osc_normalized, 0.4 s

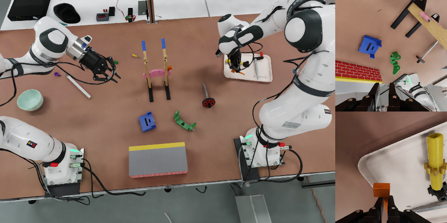R 439 -502 63, -29 -41 -87, 82 -57 0, 11. L 279 189 291, -30 -65 -69, 68 -66 32, 20. Camera -264 -18 1050, 42 -2 -91, -8 -100 -1

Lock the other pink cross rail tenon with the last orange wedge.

[-0.036, 0.074, 0.018, 0.052, -0.016, 0.001, 1.00, 0.000, 0.000, 0.000, 0.000, 0.000, 0.000, 0.56]
